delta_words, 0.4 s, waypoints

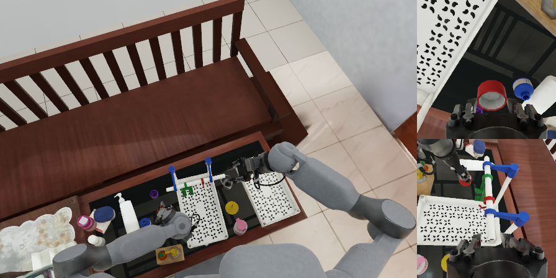R 64 1150 404, -58 81 8, -22 -25 94, 34. L -223 1356 296, -35 88 33, -67 2 -75, 52. Camera 1461, -1 90 44, 100 1 0

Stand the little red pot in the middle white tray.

R right 0 tipaway 0 open 1 L right 116 up 7 away 43 tipaway 1 cw 24 tipleft 1 close 41
